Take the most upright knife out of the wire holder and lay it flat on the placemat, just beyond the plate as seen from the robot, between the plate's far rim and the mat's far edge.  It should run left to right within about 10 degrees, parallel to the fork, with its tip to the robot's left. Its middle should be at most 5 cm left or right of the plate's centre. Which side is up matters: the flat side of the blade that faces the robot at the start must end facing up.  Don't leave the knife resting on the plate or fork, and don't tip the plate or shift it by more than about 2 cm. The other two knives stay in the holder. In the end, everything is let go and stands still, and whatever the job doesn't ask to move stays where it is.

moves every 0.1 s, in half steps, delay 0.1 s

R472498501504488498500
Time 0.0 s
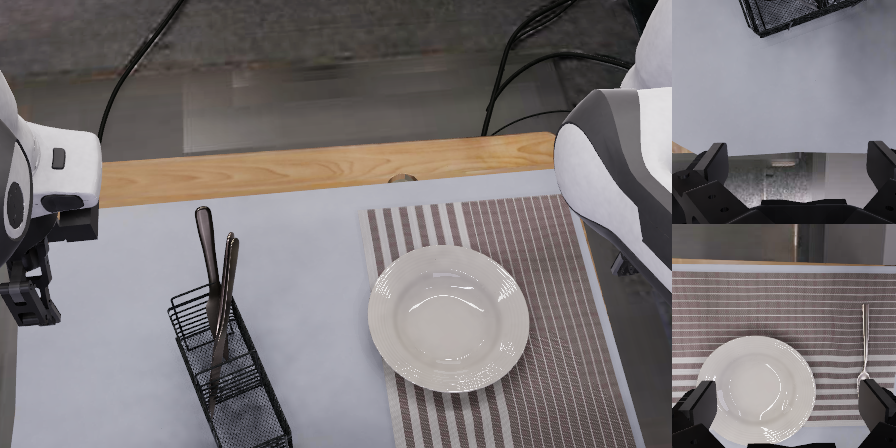C560 R571691359501600497511497401085e585605243 L432690345500600498511498401085e444605229

R443498503508474497500
R425498503511470495492
R431500502508472497492
R437500505508472497490
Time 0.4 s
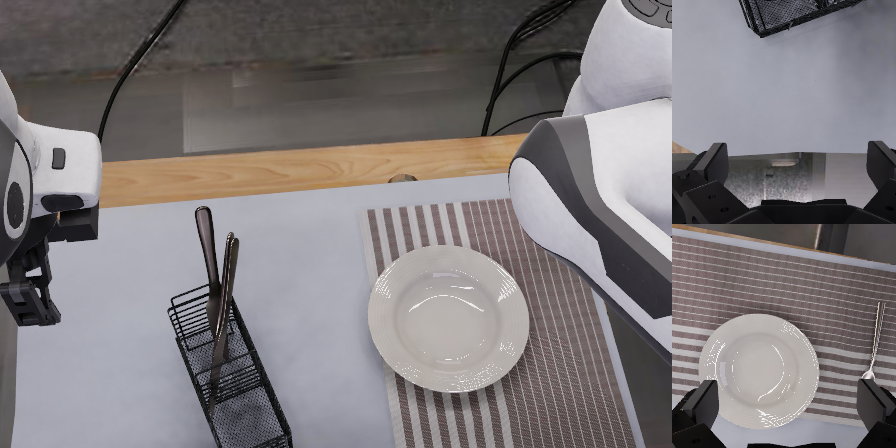C560 R559690360504600504531503405077e586606242 L432690345500600498511498401085e444605229

R433500504508472497500
R431500504508472497492
R433500506508470497500
R435500506508470497493
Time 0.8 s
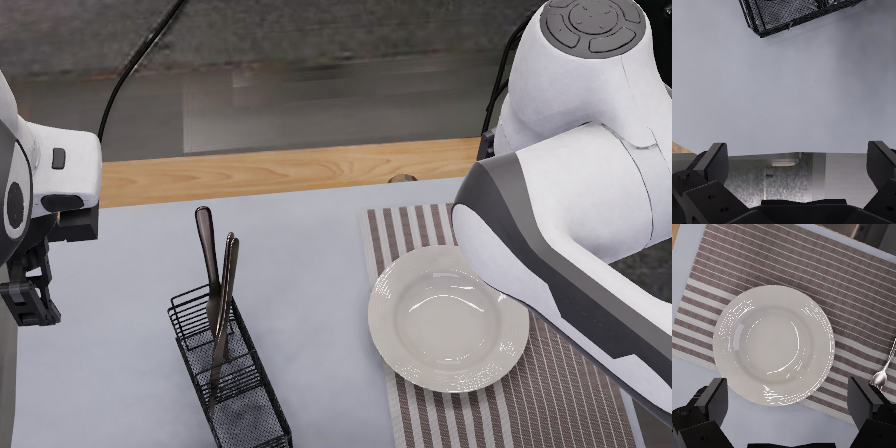C560 R546690360505599511549507413070e588605244 L432690345500600498511498401085e444605229

R433502506509472495500
R435500506509472495493
R433500508509472495500
R435500508508470497493
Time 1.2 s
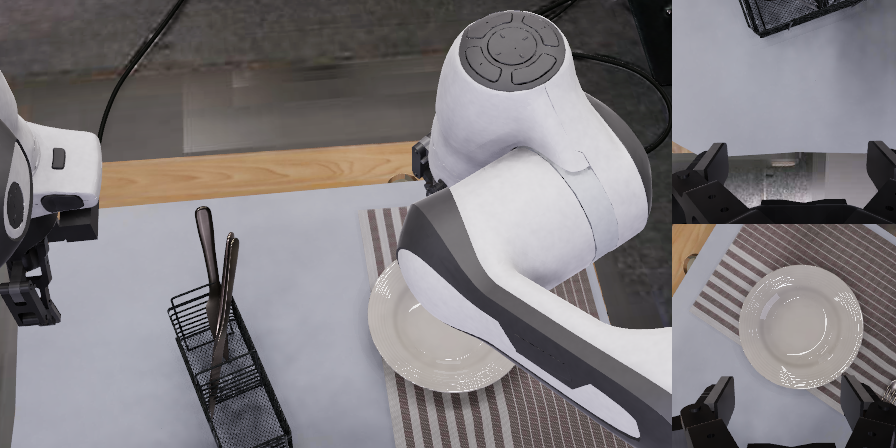C560 R532690361504598518567511426063e588603248 L432690345500600498511498401085e444605229

R433502508509470495500
R433502508509472495493
R433502508509472495500
R433502508508470497493
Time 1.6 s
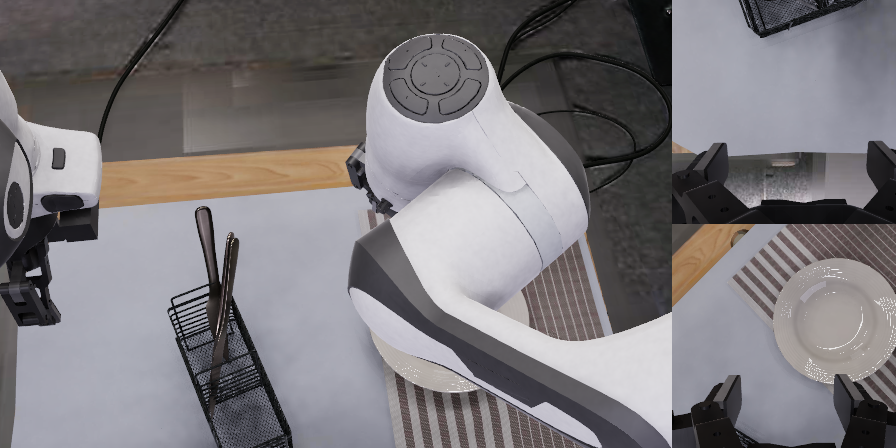C560 R518690362503597526581513443055e586601253 L432690345500600498511498401085e444605229

R435502508508472497500
R433504508508472497493
R432506510509470495500
R432506510509470495493
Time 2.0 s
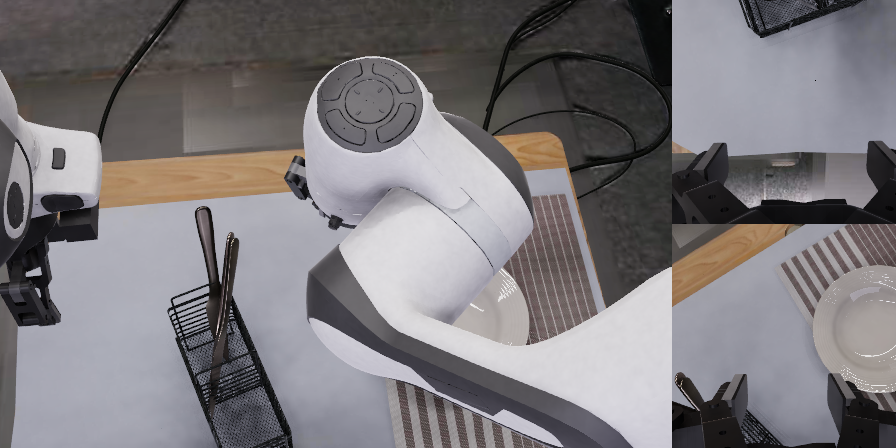C560 R504691364498595532592514464047e583600259 L432690345500600498511498401085e444605229

R432506510509472495500
R432506510508472497500
R432508510508472497500
R434510512508470497500
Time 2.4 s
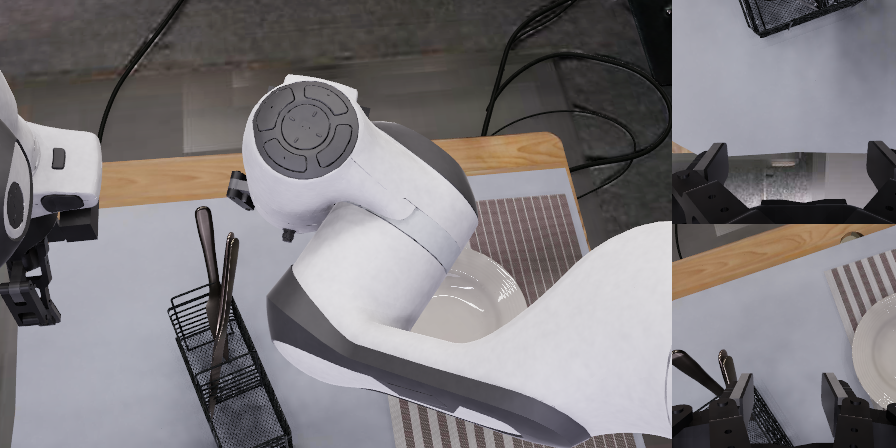C560 R490692365494593537598513485042e578598267 L432690345500600498511498401085e444605229

R432512512509470495500
R461508509506484499500
R467510508504486498500
R467508510506482497500
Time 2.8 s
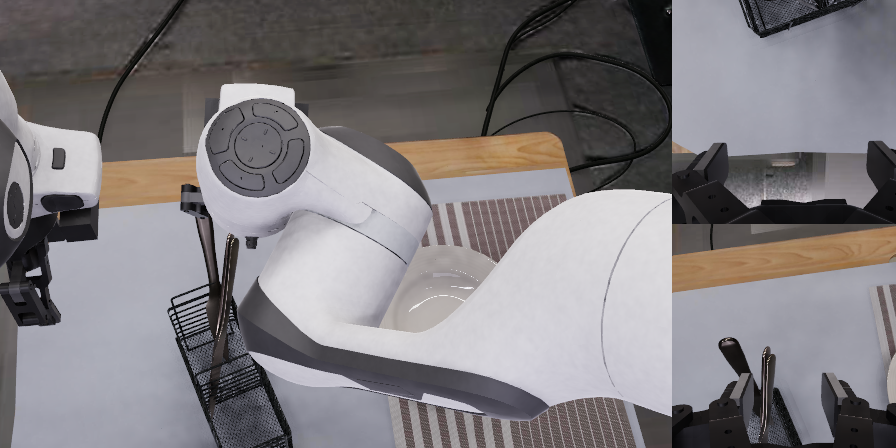C560 R479694367489591540599511504042e572598275 L432690345500600498511498401085e444605229

R457512509506482497500
R475510509504490498500
R485506508502494500500
R483508506502492498500
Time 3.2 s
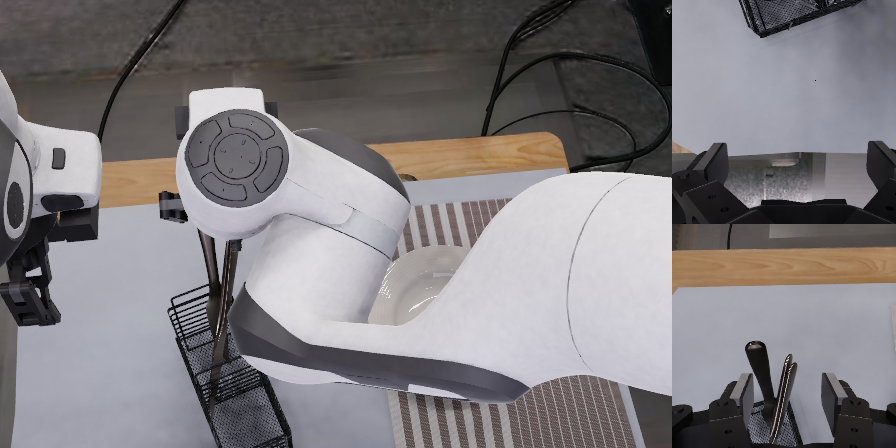C560 R473695369486590542599509513042e570598279 L432690345500600498511498401085e444605229

R477510505502490498500
R481510508502492498500
R487506507502494500500
R487506505502494500500
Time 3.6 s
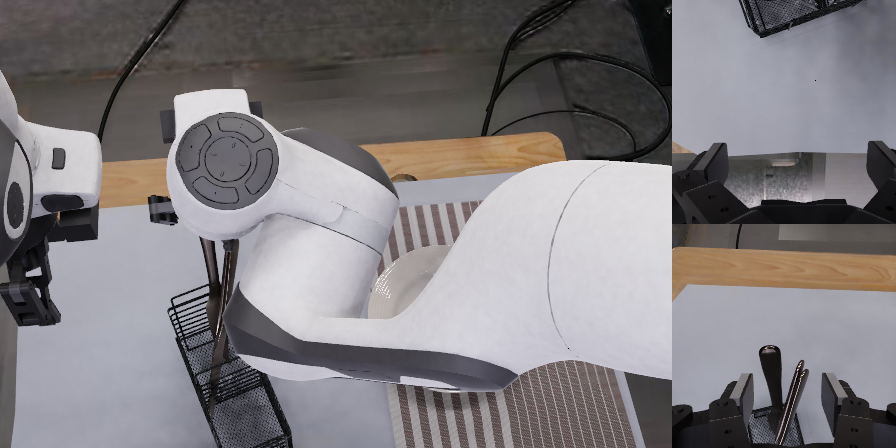C560 R470697370484589542598508519042e568598282 L432690345500600498511498401085e444605229

R485508504502492498500
R487508507502494498500
R491504505
R496500502
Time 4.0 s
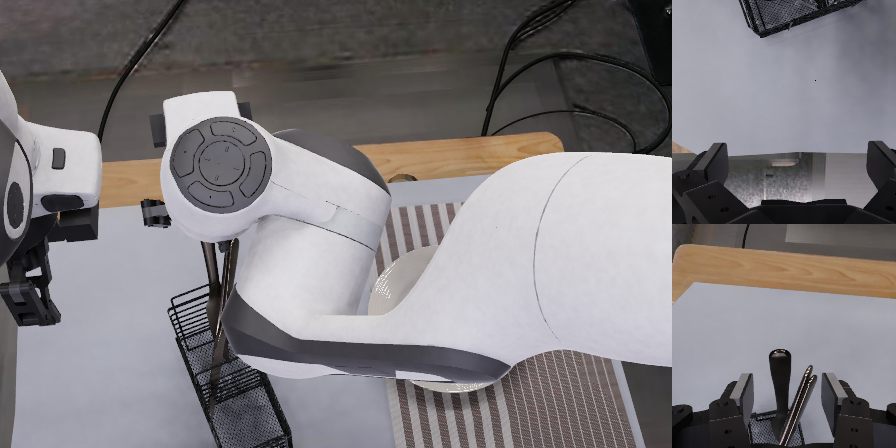C560 R467698371483589543597507523042e567599284 L432690345500600498511498401085e444605229

hold
hold
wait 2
R495522509502496500500
R488544519502494500500
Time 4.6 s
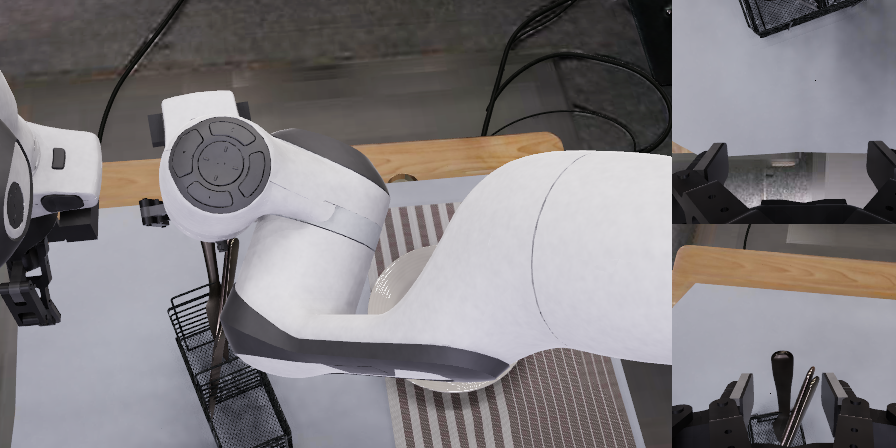C560 R467699371483589543597507524042e566599286 L432690345500600498511498401085e444605229

R483558524
R485550524500498500500
R490528517
R493520509
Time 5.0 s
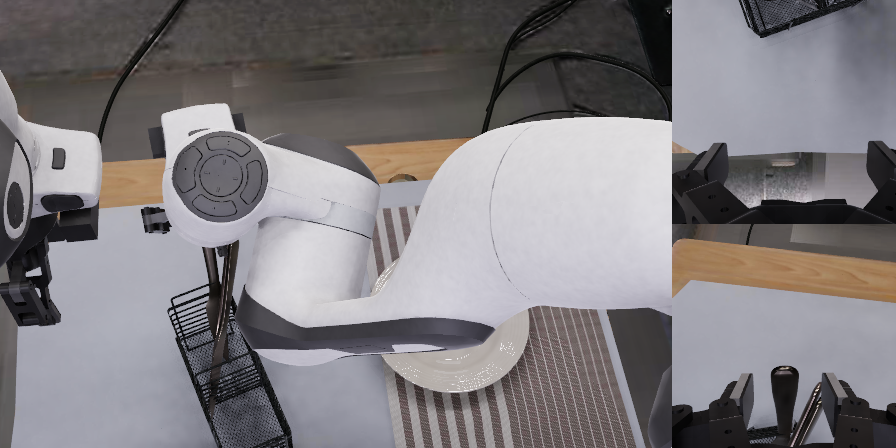C560 R464709375482589543596507526042e562601293 L432690345500600498511498401085e444605229

R495512505500498502486
R495506505500498502486
R500502504500500500461
R500502502500500500470
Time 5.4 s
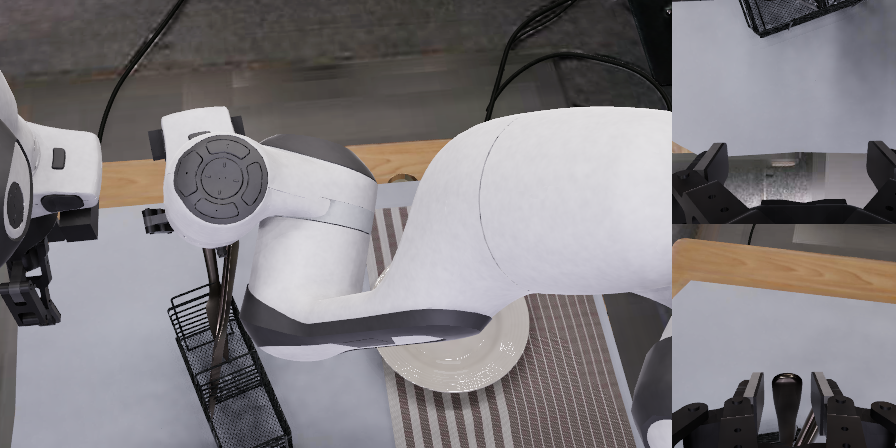C560 R464710376482588543596507526028e562601296 L432690345500600498511498401085e444605229

R498502502500500500472
R498502502500500500480
R493482507500500500482
R490464513500500500482
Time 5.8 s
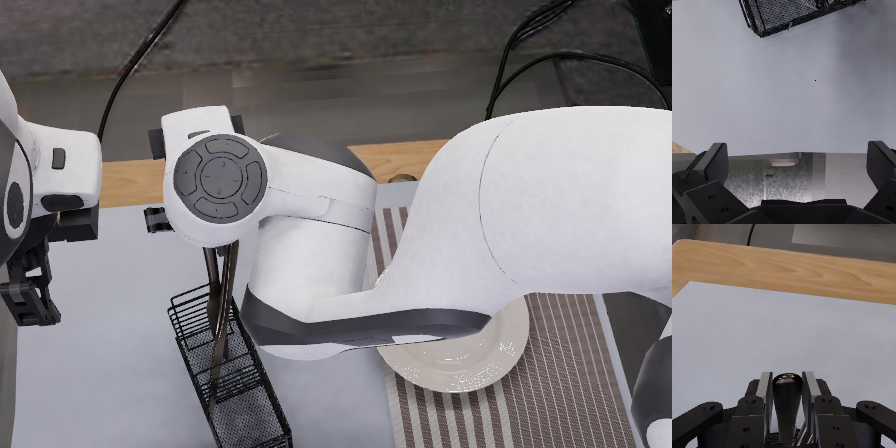C560 R464710376482588543596507526018e562601295 L432690345500600498511498401085e444605229

R485424528500500500482
R486400537
R487390545
R490396547
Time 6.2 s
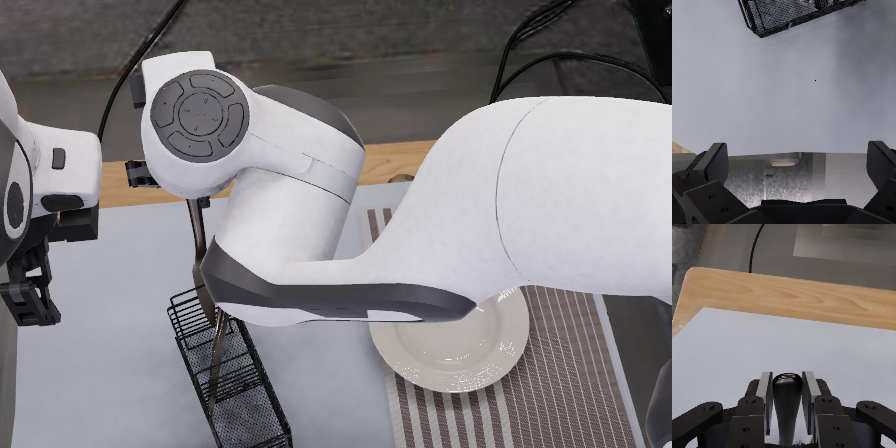C560 R461694383481588544596507526018e563601293 L432690345500600498511498401085e444605229

R494400548
R499394546
R499438524
R500482504
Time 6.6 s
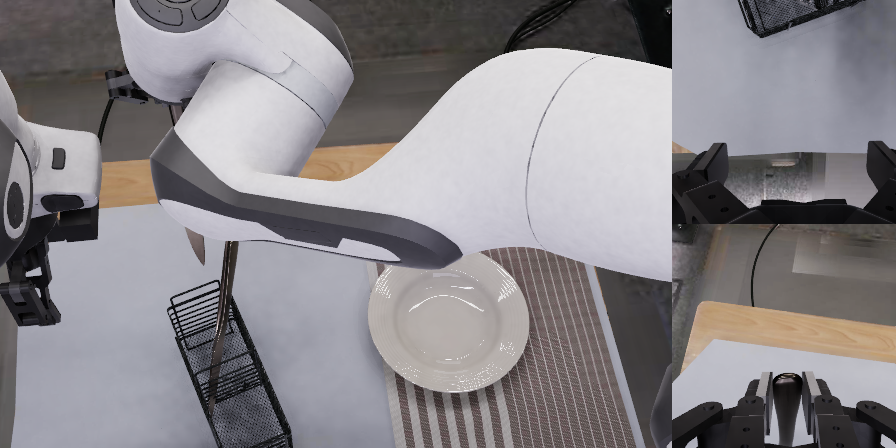C560 R460673393482588544596507526018e563600293 L432690345500600498511498401085e444605229

R499512492
hold
R500494500
hold
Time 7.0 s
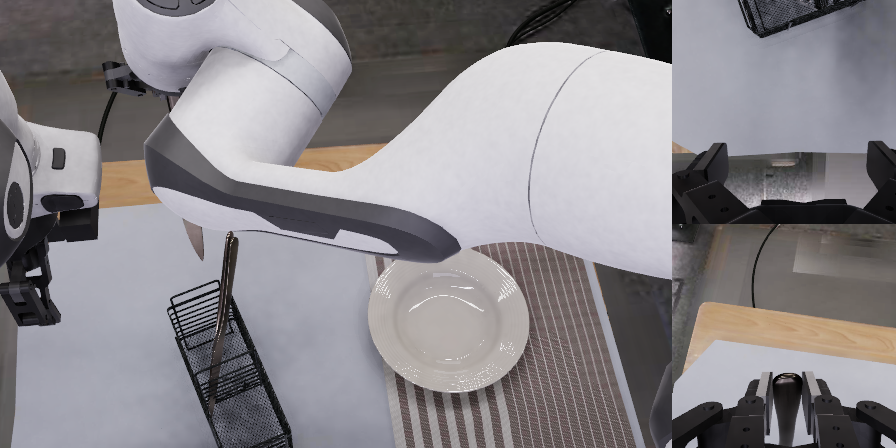C560 R460673393482588543596507526018e563600293 L432690345500600498511498401085e444605229

hold
hold
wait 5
R530496503494508503490
R557492509487518509490
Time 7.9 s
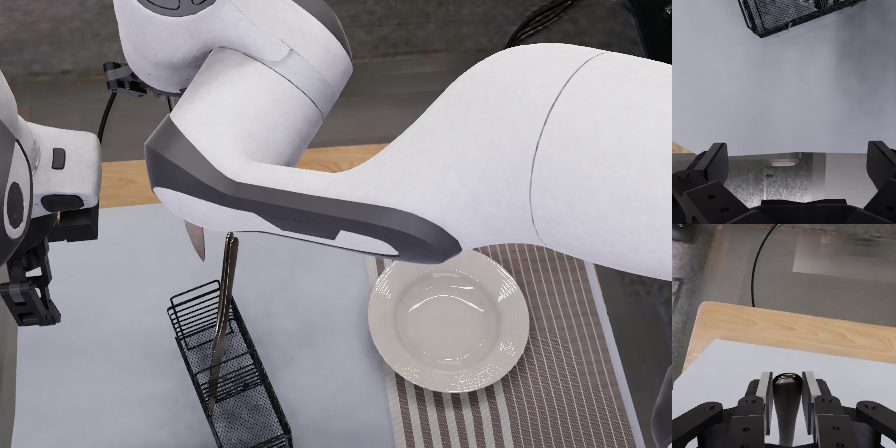C560 R461673392482589543596508525018e564600292 L432690345500600498511498401085e444605229

R577496511483522508490
R570504508483522508490
R564518505483522508490
R567520510485522508490
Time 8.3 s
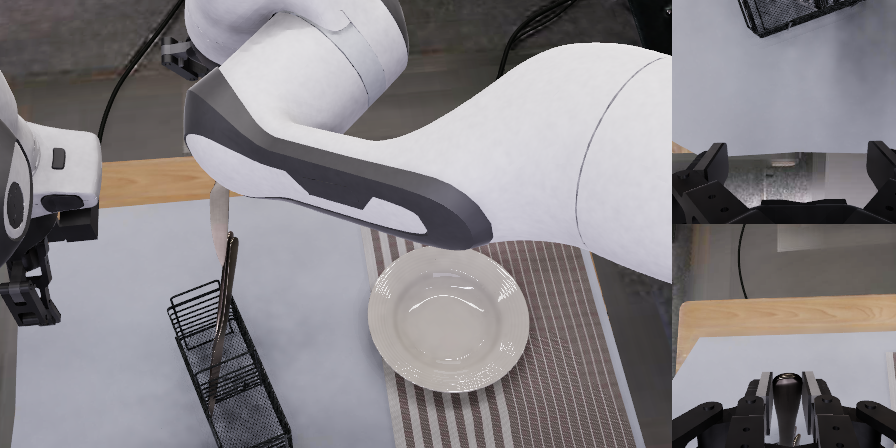C560 R475673394482592535598516508018e568599288 L432690345500600498511498401085e444605229

R568524508485522508490
R564526505485522510490
R562528505485522510490
R562530507485522508490
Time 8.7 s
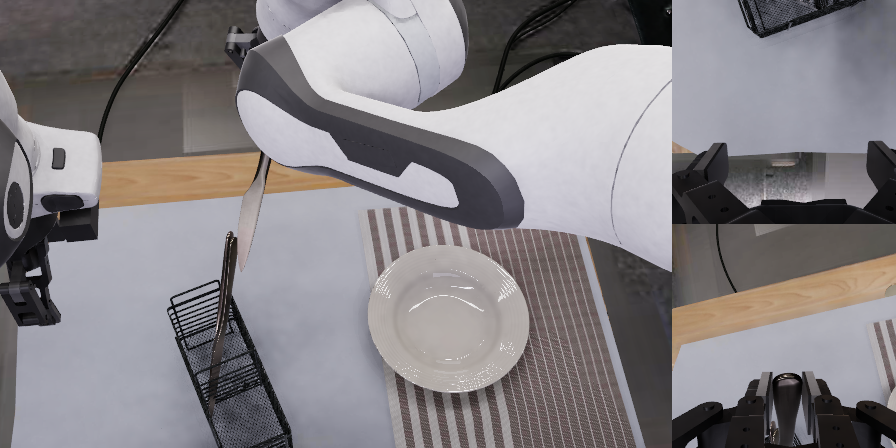C560 R489678396481594527597523488018e571598285 L432690345500600498511498401085e444605229

R560532507485520508490
R560534507485522508490
R560534507485522510490
R558536507485522510490
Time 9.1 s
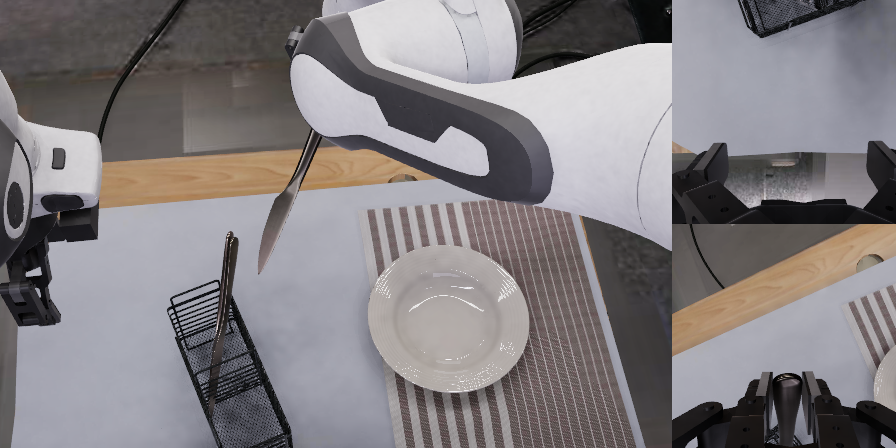C560 R502685398479596520592527470018e573598285 L432690345500600498511498401085e444605229

R556538507485522508490
R556540507485520508490
R551542508485522508490
R551542508485522510490
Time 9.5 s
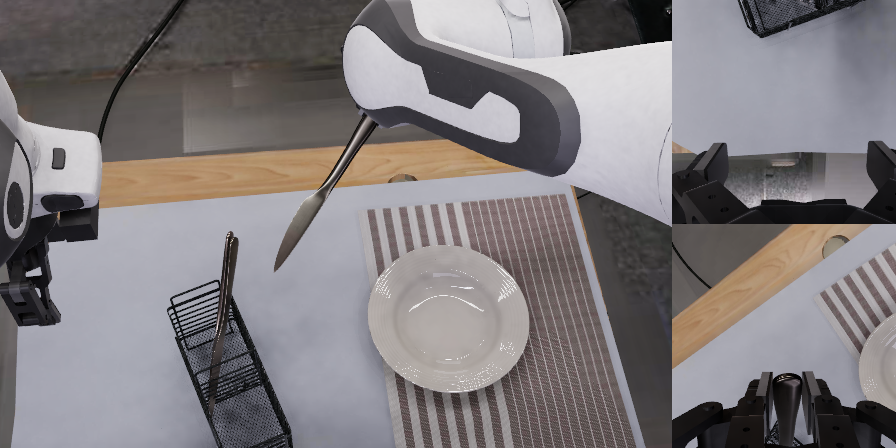C560 R514693399475596513583528452018e574598286 L432690345500600498511498401085e444605229

R551544508485522510490
R551544508485520510490
R549546510485520508490
R549548508485522508490
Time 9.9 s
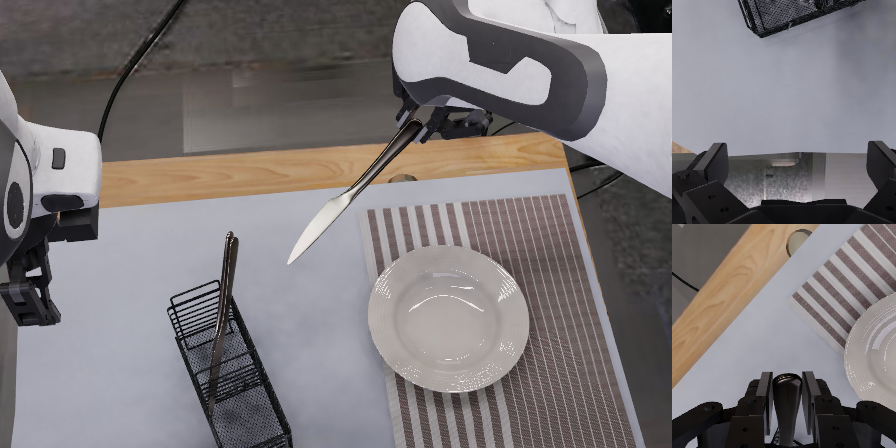C560 R525702401470595507572528436018e575598290 L432690345500600498511498401085e444605229

R547548508485522510490
R547548508483522510490
R545550509485520508490
R543552509485520508490
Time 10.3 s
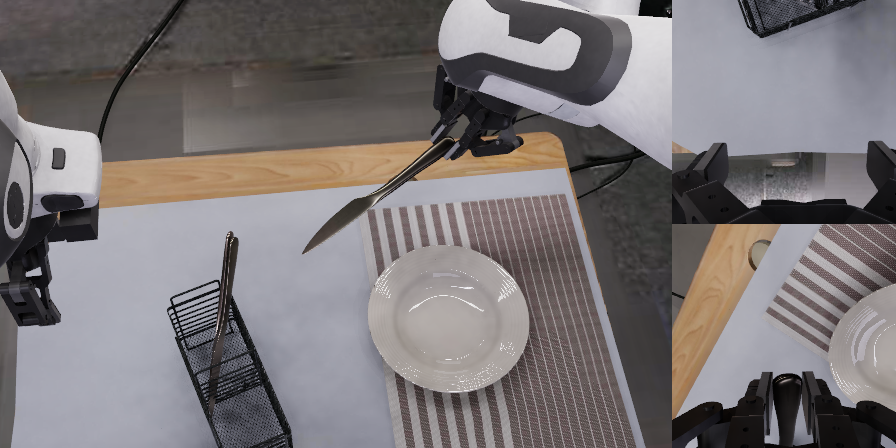C560 R537714402464593501556523420018e576600298 L432690345500600498511498401085e444605229

R541552509485522510490
R543552509485522510490
R543554509485520510490
R539554509485520510490
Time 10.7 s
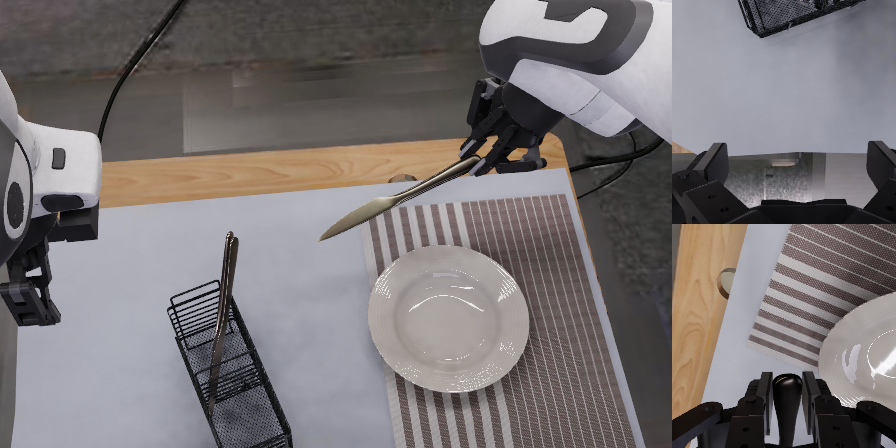C560 R547725404457590498540517410018e577603306 L432690345500600498511498401085e444605229

R535556508483522510490
R535556508483522508490
R533558508485522508490
R531560508485522510490
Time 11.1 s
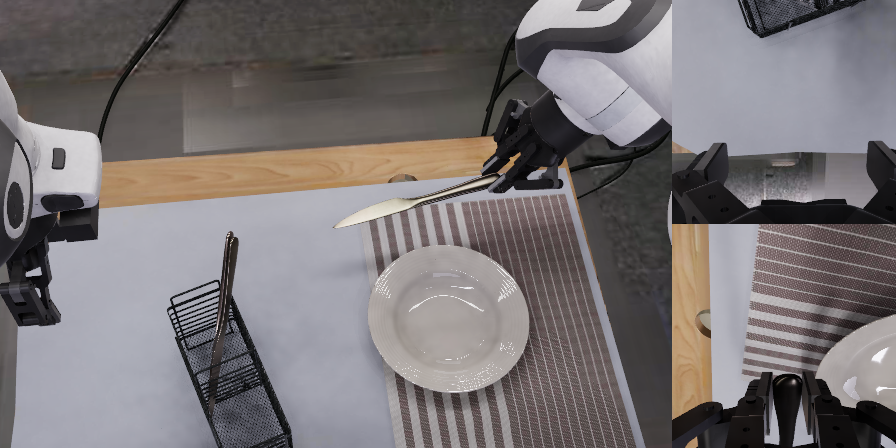C560 R555737405451587495524508403018e579607316 L432690345500600498511498401085e444605229

R529564507485522510490
R527564507485520510490
R513538506491510505490
R507532505
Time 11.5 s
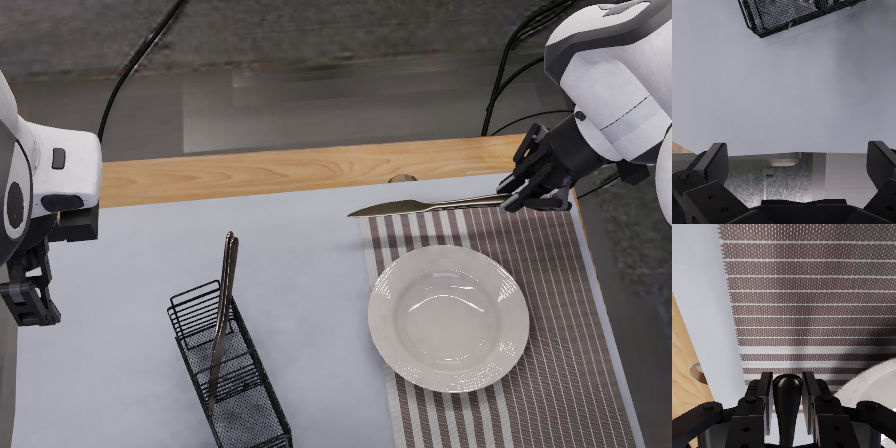C560 R560748405445584494510500401018e581613325 L432690345500600498511498401085e444605229

R505532505
R510546501
R508532503
R501516506
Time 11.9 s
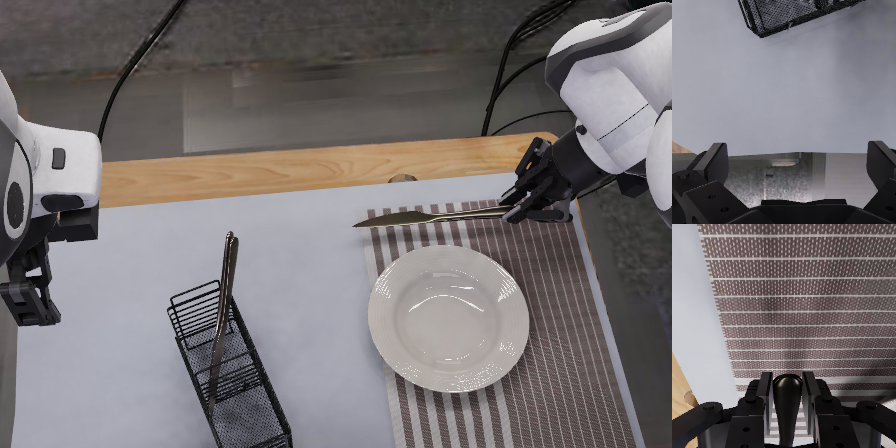C560 R562756406445583494510499401018e581616330 L432690345500600498511498401085e444605229

R500516504
R500526498
R502524500
R500514504
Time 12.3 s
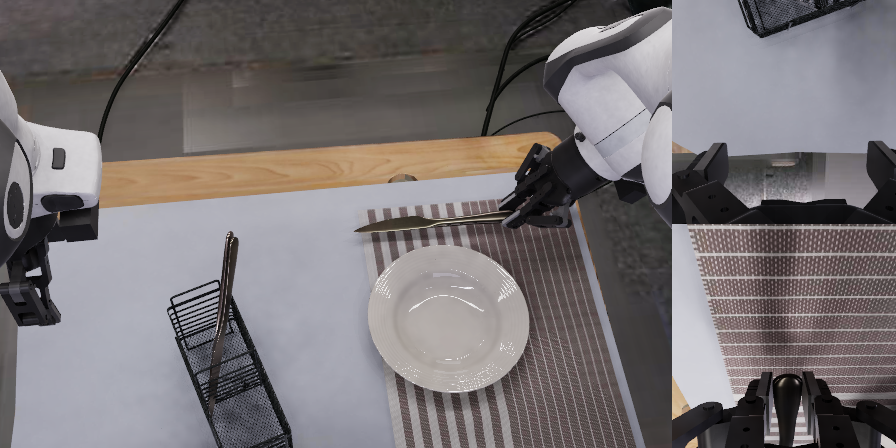C560 R563759406445583494510499401018e581618332 L432690345500600498511498401085e444605229

R500512504
R500518502
R502520500
R500512502
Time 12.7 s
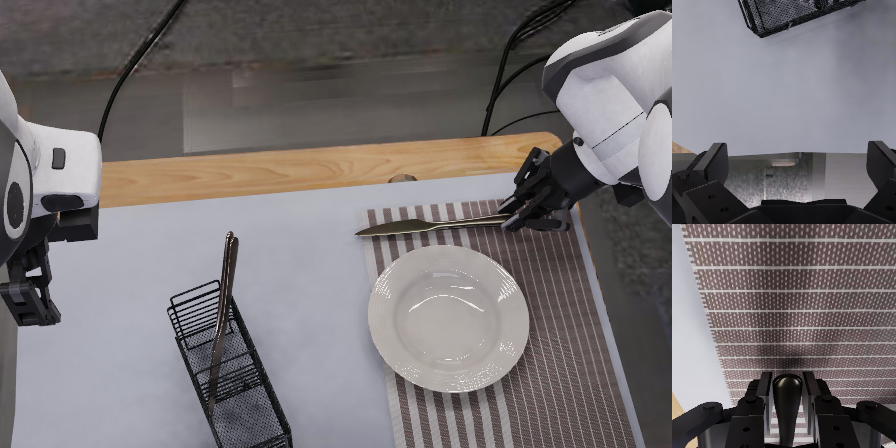C560 R563762406445583494510500401018e582620334 L432690345500600498511498401085e444605229

hold
hold
hold
hold
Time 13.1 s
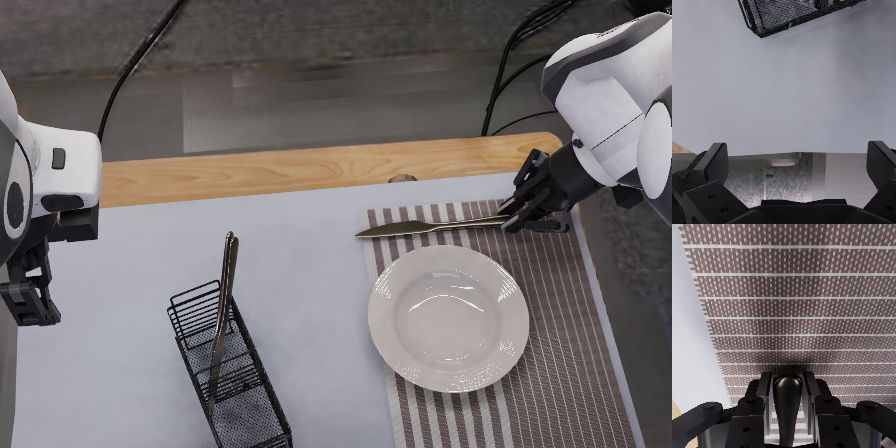C560 R563763406445583494511500401018e582621335 L432690345500600498511498401085e444605229

hold
R500500500500502500525
R500500500500502500525
R500500500500500500525
R500500500500500500516
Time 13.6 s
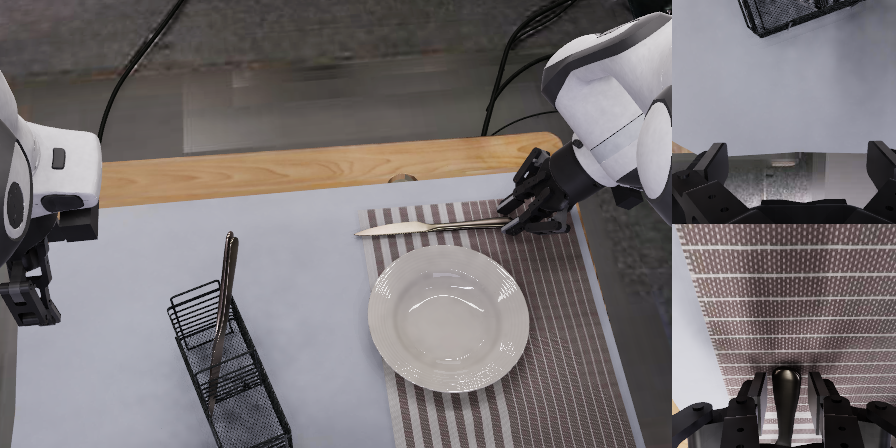C560 R563763406445583494510500400031e582621335 L432690345500600498511498401085e444605229

R502500500500500500507
hold
hold
hold
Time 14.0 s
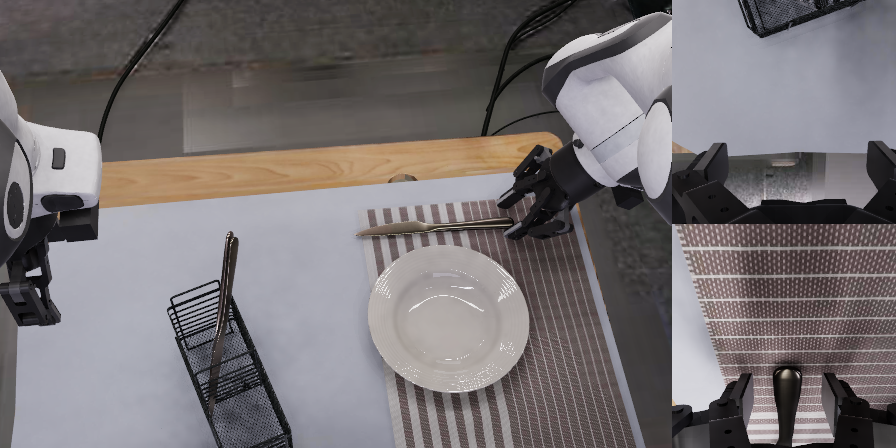C560 R563763406445583494510500400042e582620334 L432690345500600498511498401085e444605229

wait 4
R504466500
R508430501
R516400500
R523402497
R531414496
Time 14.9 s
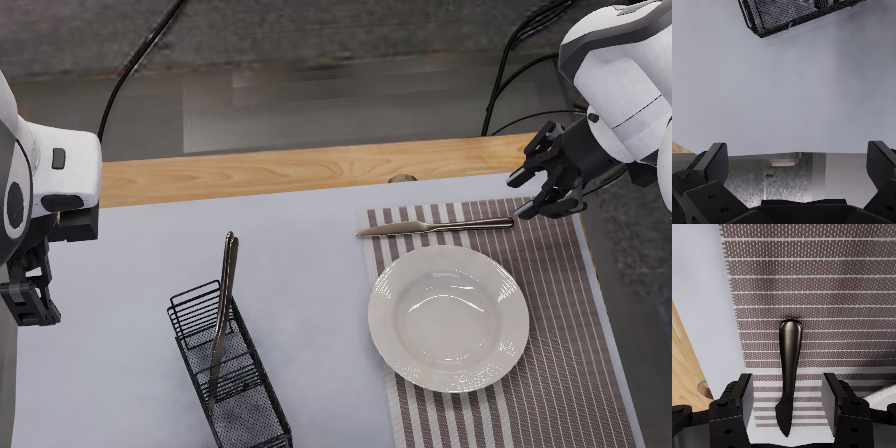C560 R565748407445583495510500400042e582614326 L432690345500600498511498401085e444605229

R532414500
R520446498
R504484498
R496514498
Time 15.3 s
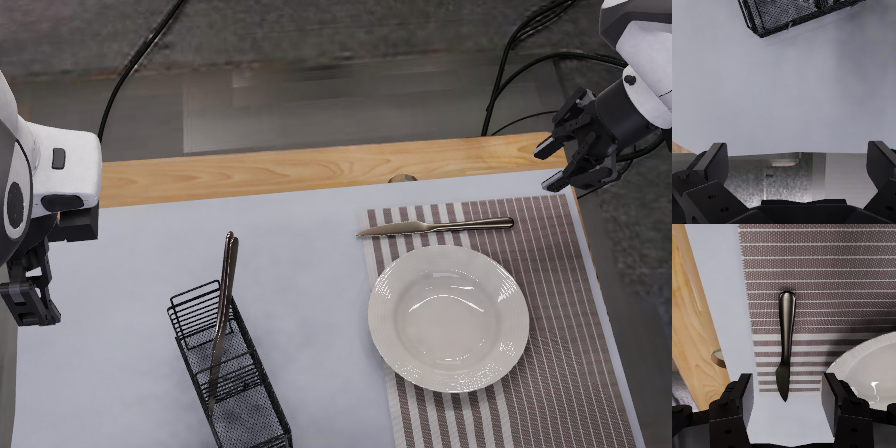C560 R570734407445583494510500400042e584608318 L432690345500600498511498401085e444605229

R498508502
R500496502
hold
hold
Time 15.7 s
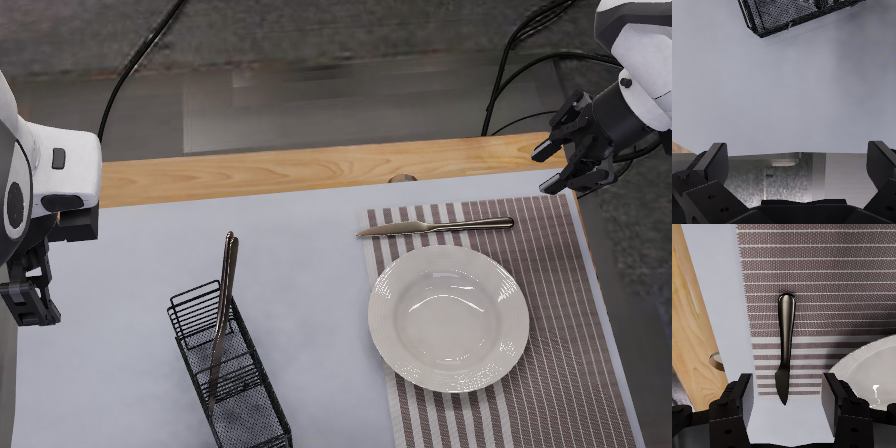C560 R570735407445583494510500400042e584609319 L432690345500600498511498401085e444605229

hold
hold
hold
hold
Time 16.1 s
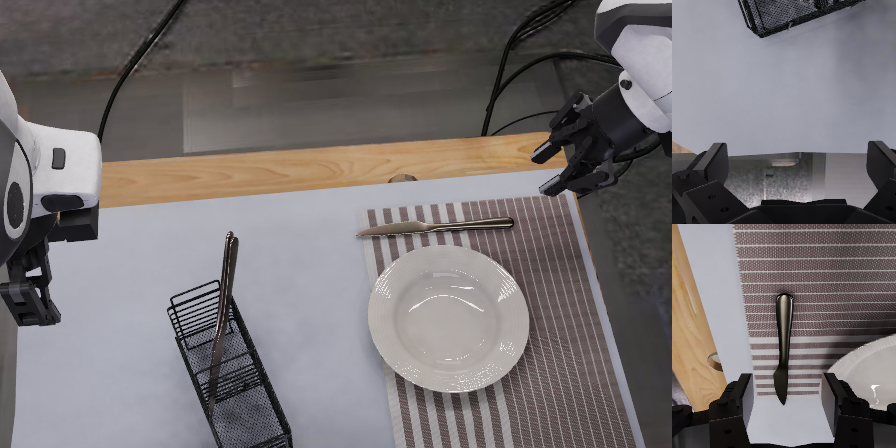C560 R570735407445583494510500400042e584609319 L432690345500600498511498401085e444605229

hold
hold
hold
hold
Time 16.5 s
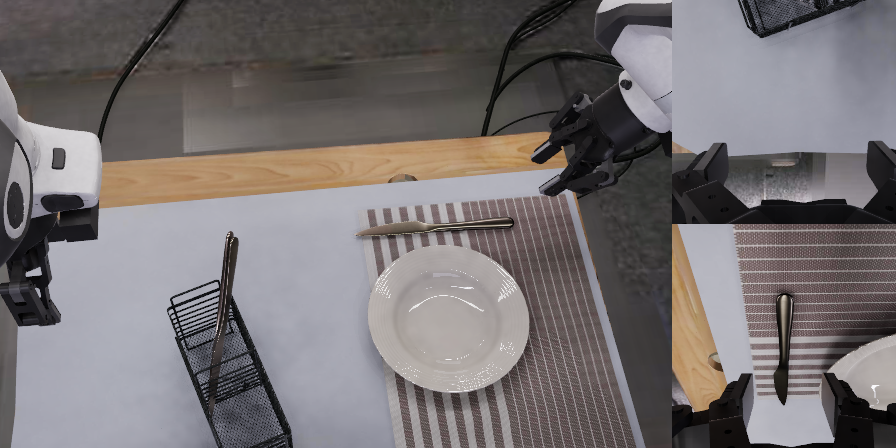C560 R570735407445583494510500400042e584609319 L432690345500600498511498401085e444605229

hold
hold
hold
hold
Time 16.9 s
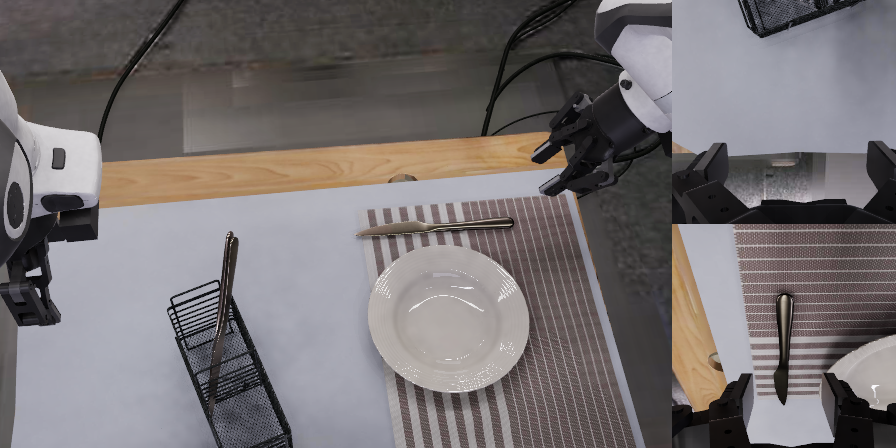C560 R570735407445583494510500400042e584609319 L432690345500600498511498401085e444605229

done
